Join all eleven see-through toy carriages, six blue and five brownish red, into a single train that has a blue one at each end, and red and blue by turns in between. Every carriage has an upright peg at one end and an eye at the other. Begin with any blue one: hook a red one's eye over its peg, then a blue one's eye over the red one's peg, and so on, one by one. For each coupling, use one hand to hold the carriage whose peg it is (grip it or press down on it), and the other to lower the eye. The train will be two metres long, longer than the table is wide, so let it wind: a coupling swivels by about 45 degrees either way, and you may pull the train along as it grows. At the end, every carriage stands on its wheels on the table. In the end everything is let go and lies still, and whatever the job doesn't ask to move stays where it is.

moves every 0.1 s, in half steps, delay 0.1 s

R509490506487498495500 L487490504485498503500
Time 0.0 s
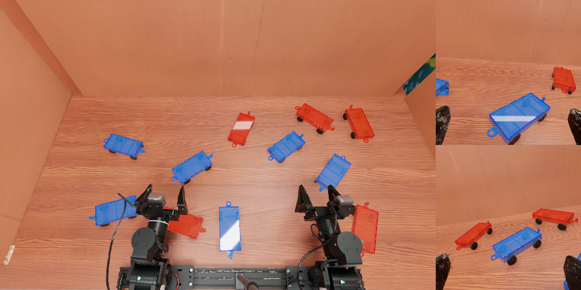C562 R576673304492503600597521508098 L459674304507507599599493493097

R518478514471498492500 L474478509471498505500
R517458516463494489500 L465456512466498506500
R511434516470488488500 L471436513470502509500
R509432516472484487500 L477440514470506509500
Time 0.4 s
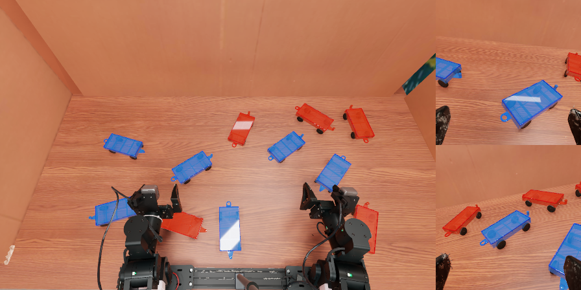C562 R581674306495525597598521500098 L453674305501528596600492501097

R509434518470484486500 L475442516468508510500
R508434520470482484500 L473442515468506510500
R512434523472484485500 L470440517470506510500
R518434524473486483500 L468440518471506511500
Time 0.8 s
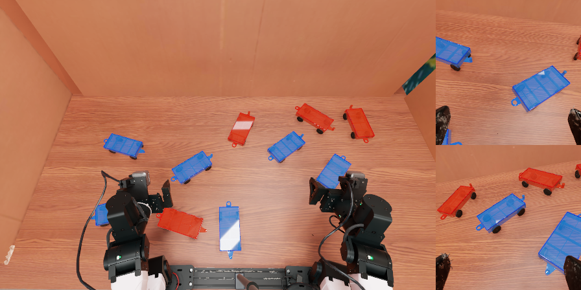C562 R585668308492552585599517499098 L447668306500555584600494504097

R520436522473486483500 L464442520470504510500
R522436523473488483500 L464442520470504510500
R526436523473488483500 L460442519469504512500
R530440524471490482500 L456444518469502512500
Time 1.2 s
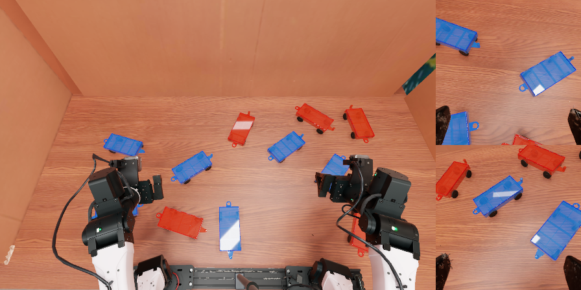C562 R587663310489572569599514501098 L443662307501573568600495504097

R534440525471492480500 L452446519469500512500
R536442525471492480500 L448450519467500514500
R536446525471492480500 L446448516467500514500
R531466528483496483500 L457466522483502513500
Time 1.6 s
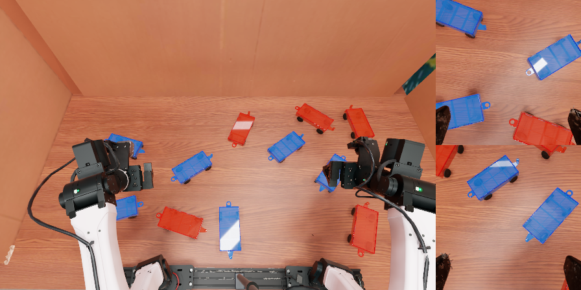C562 R591656312491587549600509502098 L437656308501588547600497505097

R527484530497500483500 L468486527498504510500
R519496520502502488500 L480498519505506507500
R513496519504502491500 L484498519507506505500
R510500520503502493500 L486502518505506505500
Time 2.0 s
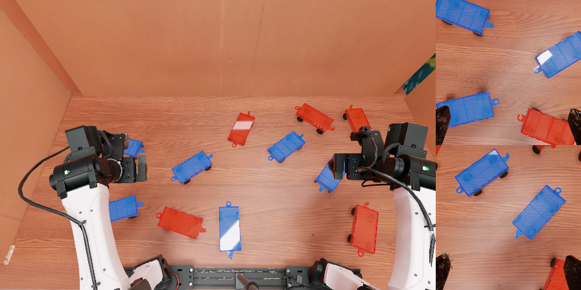C562 R595655315496588547600504501098 L434655312498588547600500504097

R508506520501502494500 L491510517502506502500
R507510518501502494500 L493514517500506500500
R506510513 L493516513
R502508509 L497512507
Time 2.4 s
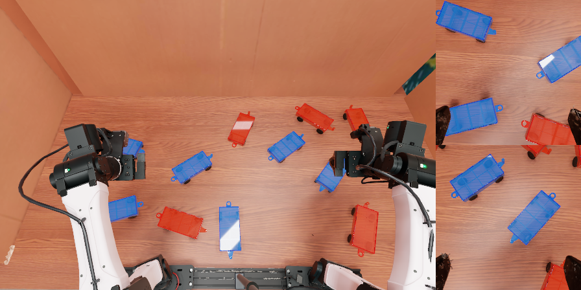C562 R596656317498588548600502501098 L433655314498588548600501502097

R501506506 L497510504
R501506506 L497508504
R499506506 L497508504
R499506506 L497506504
R499506506 L497506504
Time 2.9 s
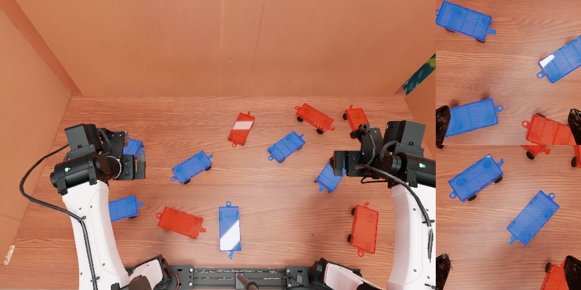C562 R596656317498588548600501501098 L433656314498588548600501502097

R499504506 L499506504
R499504506 L499506504
R499504504 L499506504
R499504504 L499506504
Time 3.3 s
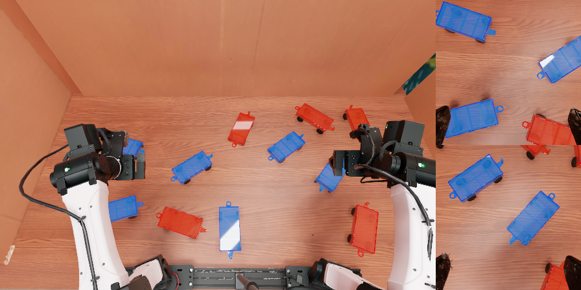C562 R596656317499588548600501501098 L433656314498588548600501501097

R499504504 L499506504
R500504502 L500506502
hold
hold
hold
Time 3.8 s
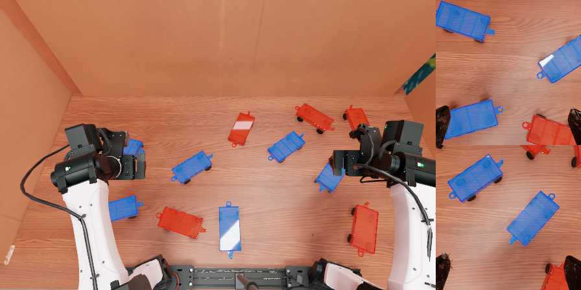C562 R596657318499588548600501501098 L433657314499588547600500501097

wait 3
R497512528502502500460
R494526554504502501460
R490536563502502502460
R490540563498504502460
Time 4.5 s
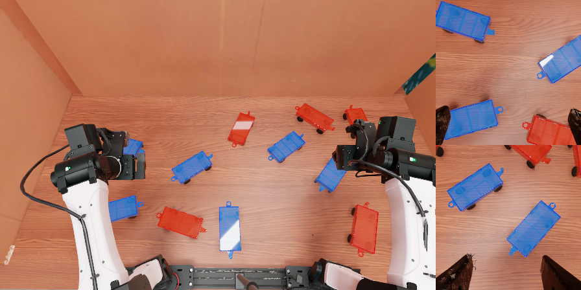C562 R595659324499586550600501501054 L433657314499588547600500501097

R492536566500504502460
R494532564502504500472
R495528568504504501489
R493526570506504501500
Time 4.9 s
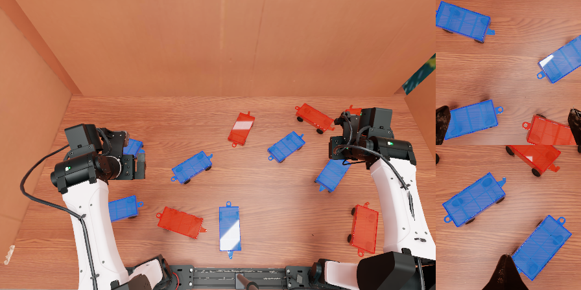C562 R593667336498586550600501501000 L433657314499588547600500501097

R495522570506502501500
R494518574506502499500
R495512580508502500500
R495506580510502500500
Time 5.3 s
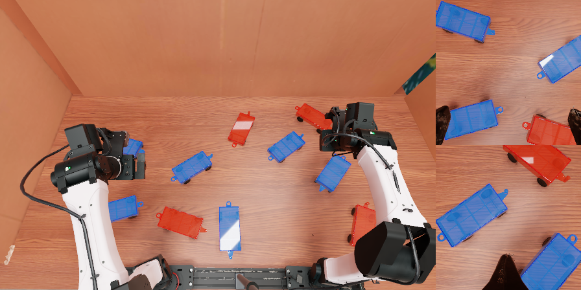C562 R592675347498586550600502501000 L433657314499588547600500501097

R495508580510504500500
R494508584510504500500
R494508582510504500500
R494510582510502500500
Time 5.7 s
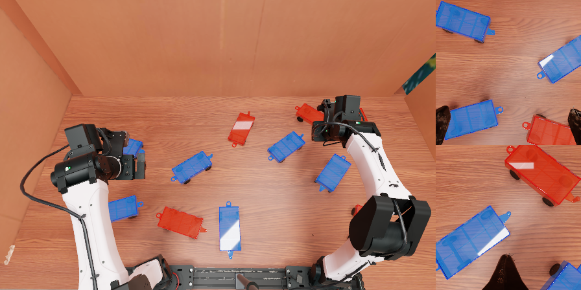C562 R590682361498585553600503500000 L433657314499588547600500501097

R496510585510502500500
R494508582510502500500
R494510582510502500500
R494512584511502498500
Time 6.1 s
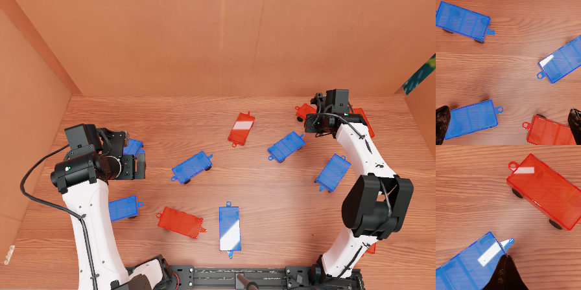C562 R589687372498584555600503500000 L433657314499588547600500501097

R494510584511502498500
R494512584508502500500
R494510582508502500500
R498508575510502500500
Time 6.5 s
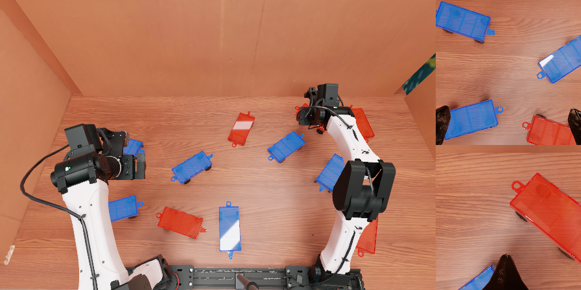C562 R587693386498582558600503500000 L433657314499588547600500501097

R498504555506502499500
R501508537506504499500
R501508527507506497500
R502512521507506497500
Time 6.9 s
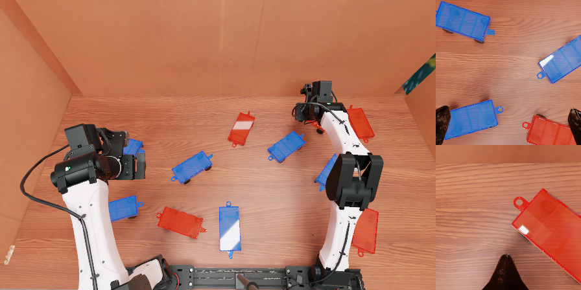C562 R586696393499580560600503498000 L433657314499588547600500501097

R503518515502506498500
R504524509500506498500
R505528507498506498500
R503528505498506498500
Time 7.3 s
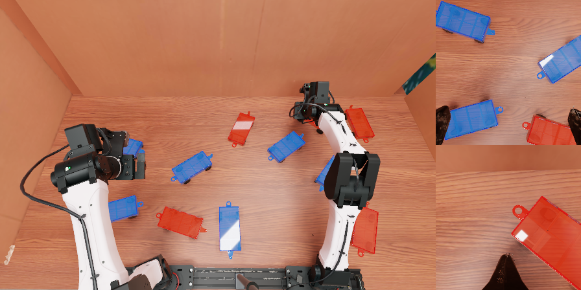C562 R586698395501579562600502496000 L433657314499588547600500501097

R502530502
R504530503
R504526501
R504520501
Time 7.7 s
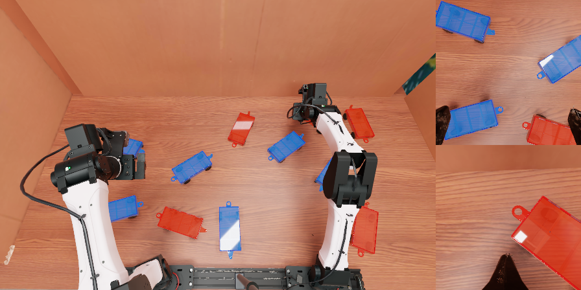C562 R586700395502579562600501495000 L433657314499588547600500501097

R504514501
R502512500
R504512501
R502512500
R502512500
R504512501
R502512500
R502512500
R502512500
R502512500
R502512500
R502510500
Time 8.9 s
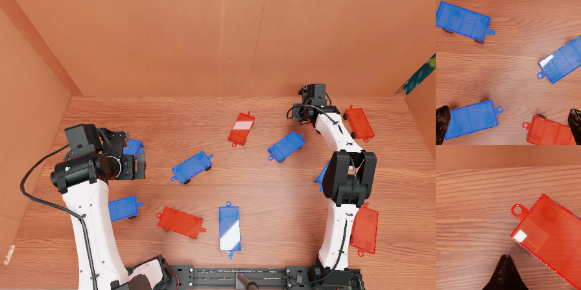C562 R586701395502579561600501494000 L433657314499588547600500501097

R502504500
hold
hold
hold
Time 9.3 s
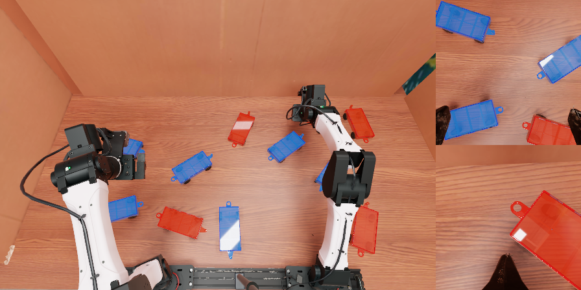C562 R587702395503580561600501494000 L433657314499588547600500501097

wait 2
R499512496498494502500
R498526489495488503500
R497554493498494502500
R496580499498500500500
R498578500
R511556504496502499500
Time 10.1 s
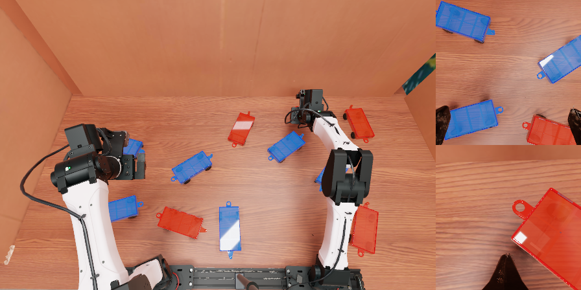C562 R586709396502578562600501495000 L433657314499588547600500501097

R523524517502502500500
R537498529508502500500
R543486541510500500500
R552478547513500498500
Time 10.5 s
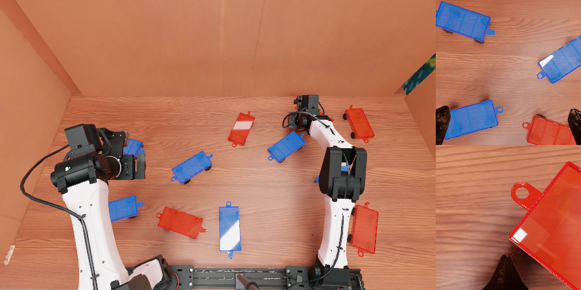C562 R588717398503580561600501495000 L433657314499588547600500501097

R553476545515500499500
R547480542513498498500
R542482538512496500500
R531484530510494502500
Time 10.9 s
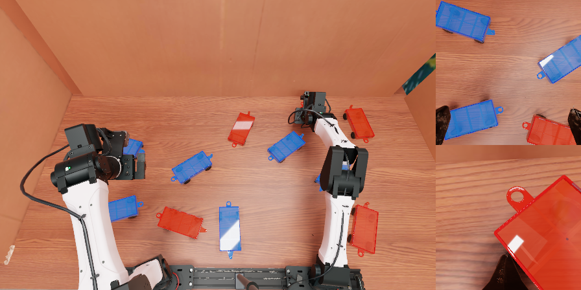C562 R596716404505576565600500492000 L433657314499588547600500501097

R528482526508494501500
R523480527508494501500
R522480525508496500500
R521484520506496501500
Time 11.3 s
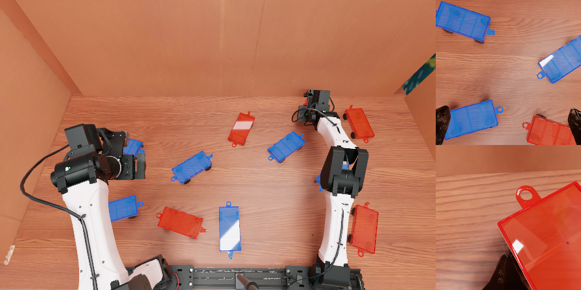C562 R599716407505574567600500492000 L433657314499588547600500501097

R519486516506496501500
R513486509506496501500
R506486501
R500486498
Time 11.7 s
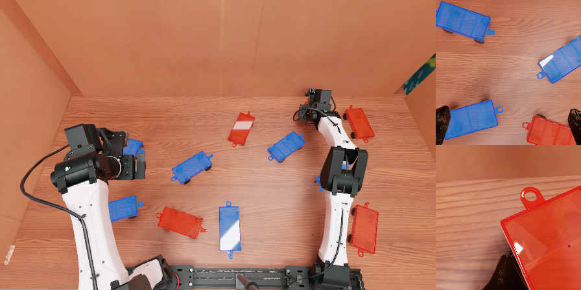C562 R600716410505572569600500493000 L433657314499588547600500501097

R499490494
R500480498
R502472502
R502472502
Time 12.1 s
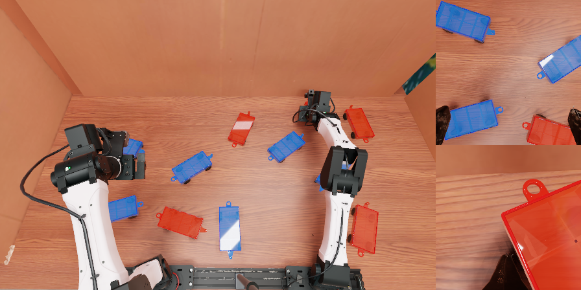C562 R600718408505573568600500493000 L433657314499588547600500501097

R502472502
R502472502
R504472503
R506472503
R506472503
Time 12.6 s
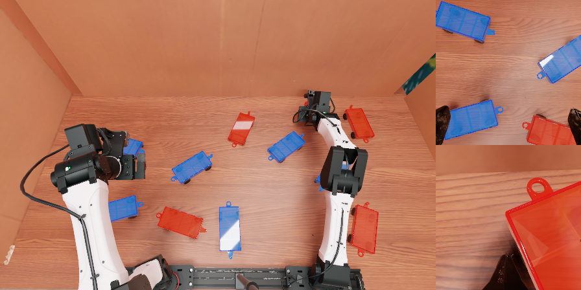C562 R600718408503573568600501494000 L433657314499588547600500501097

R504474503
R502484502
R500494500
hold
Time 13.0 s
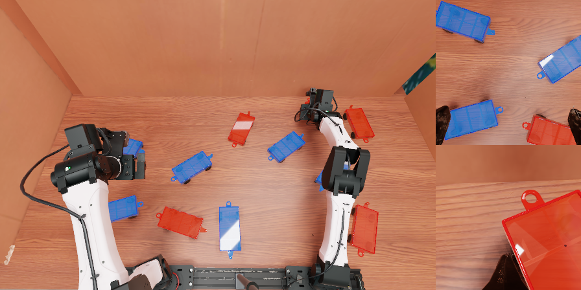C562 R600715409503572569600501494000 L433657314499588547600500501097

hold
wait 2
R500468500500500500540 L517514509498510500500
R500438500500500500540 L535530519496520501500
R501406504502500498540 L550544524492528500500
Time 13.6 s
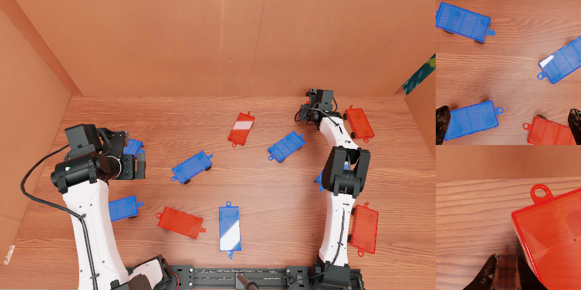C562 R600715406503575566600501495039 L434658315500588548600501498097

R503402517509500498540 L543538518490524500500
R510392514513500498540 L545540521489526502500
R518396503509500498529 L554544527491530502500
R521408498506498499514 L556548527489532502500
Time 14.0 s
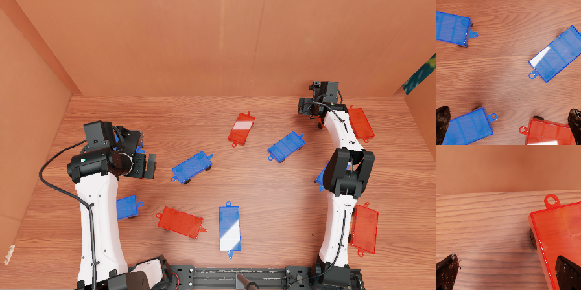C562 R600704407503574567600501495088 L440663319506590544599501486097

R542430492508496500505 L554550525489532504500
R559454479508494500500 L552548524491532504500
R572476465504492499500 L556548525489532506500
R553496469500492498500 L542538516491524504500
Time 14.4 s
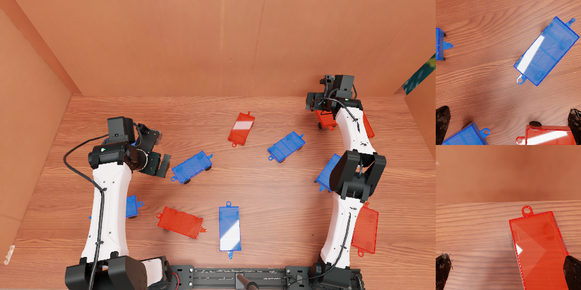C562 R609693404503572570600501495097 L449671324512592538595500470097

R546506470498490500500 L539538518493524507500
R545510466498486500500 L543538520493526507500
R550506463500484500500 L551548522490530508500
R542498471500488500500 L537540517492524509500
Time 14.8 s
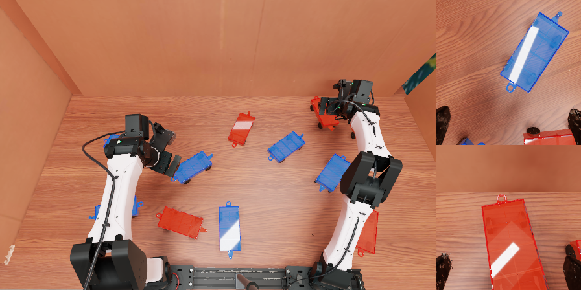C562 R620694397500572569600501499097 L457678327516594531590499456097

R548494471502488500500 L535534519494524509500
R549496467500488500500 L538536524494526509500
R552500461500484500500 L547542529494532511500
R542502469500488500500 L538528527498526510500
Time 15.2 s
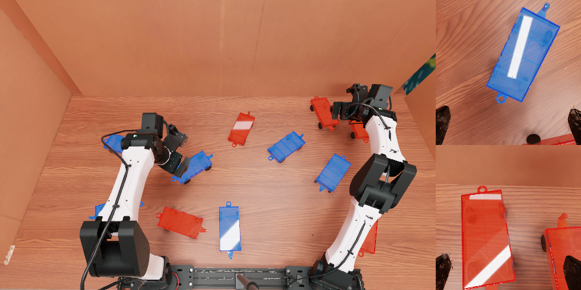C562 R630693393499571570600500502097 L463685329517595525584498446097

R543504467500488500500 L537520531500526510500
R544504464498486502500 L540518536502526511500
R551504459498484502500 L549528540500530510500
R542498471500488500500 L539522532500524510500
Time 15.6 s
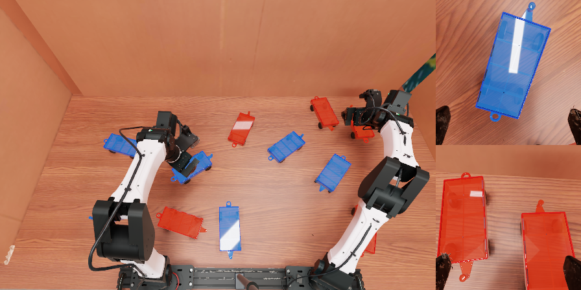C562 R640693386496572569600501505097 L469691333518597519576499436097

R549490477504488499500 L536526533502526511500
R553490478504486499500 L540530538504528511500
R553494480504484499500 L546536537502530511500
R548508483502488500500 L539532530500526510500
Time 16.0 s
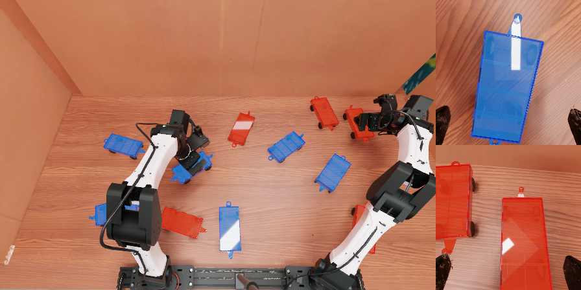C562 R649690379494572569600500509097 L476697336517597515567499426097

R527550499498492502500 L524522525503518505500
R506580513493496505500 L514514523506512501500
R494594519493498507500 L508512520506508499500
R492590519491500506500 L508516512502508498500
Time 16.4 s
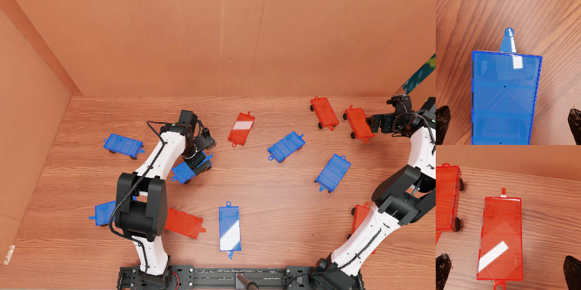C562 R657688377495570572599496510097 L479702339517598514561501421097

R487586514488500508500 L509518506500508498500
R486590512488500508500 L510520502498506498500
R488590512488502508500 L511520498496506497500
R488590508486502508500 L509522496496506497500
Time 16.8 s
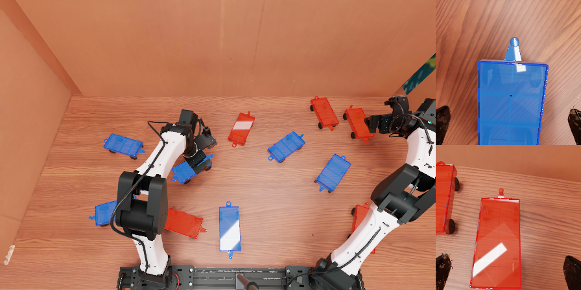C562 R657690379496569573599495510097 L480703341518597516559502419097

R488592508486504510500 L509524496496506497500
R488592508486504510500 L507522495496504497500
R487588506486504510500 L507520495494504497500
R487582504486502510500 L505516495
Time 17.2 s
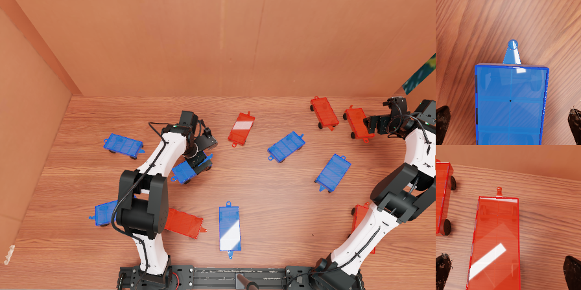C562 R658693380497569572599495509097 L481705342520597516558502419097

R485578503486502510500 L505512495
R487576504486502510500 L503510496
R487574504486502508500 L503510496
R487572504488502508500 L503510496
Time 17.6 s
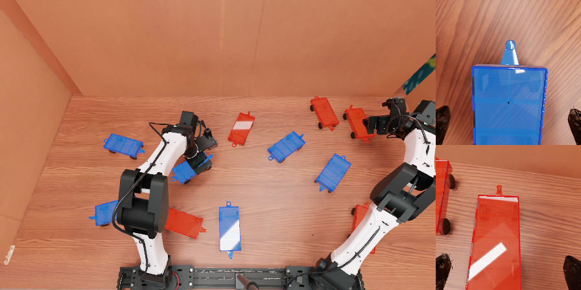C562 R658694380497569572599495509097 L481705341520597515558501418097

R487570504488502508500 L503510496
R485570503488500510500 L503510496
R485568503488500510500 L503508496
R485568503488500508500 L502504498
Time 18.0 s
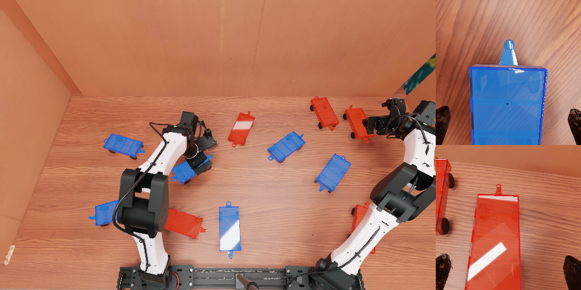C562 R658694380497569572599495509097 L481706341520597514557500418097

R485568503488500508500
R485568503488500508500
R485568503488500508500
R485568503488500510500
R485568503488500510500
R485568503488500508500
R500500500500500500500 L500500500
hold
hold
R493504503
R493504503
R495504503
R495502503
R495502503
R495502503
R495502503
R495502503
R495502503
R498502502
hold
hold
hold
R500500500
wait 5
R498508502
R498516502498500502500 L500498500
R498516502
R498516502
R498514502
R498516502
R498514502
R498514502
R498514502
R498514502
R498514502
R498514502
R498514502
R498514502
R498514502
R498514502
R498514502
R498514502
R496524501495500503500
R496532501495500503500
R496538501493502505500
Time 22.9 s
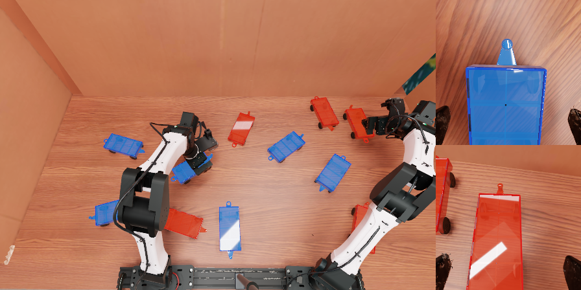C562 R657695380496570571599496510097 L481706341521597514557499418097

R496538501493502505500
R498536502493502505500
R498532502495502503500
R502528502496502501500
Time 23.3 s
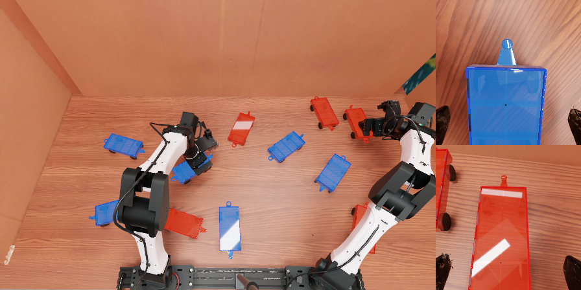C562 R656700380494572569600499510097 L481706341521597514557499418097

R502524502
R502524502
R502520502
R502516502
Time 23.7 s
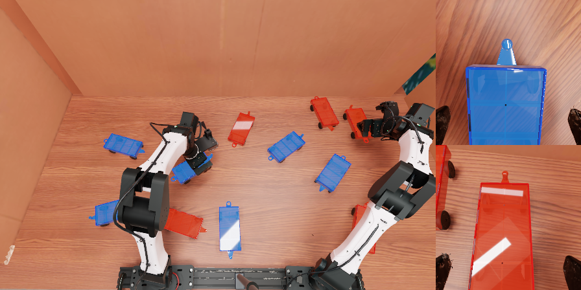C562 R656701380494572569600499510097 L481706341521597513557499418097

R504516503
R504516501
R504514501
R504510501
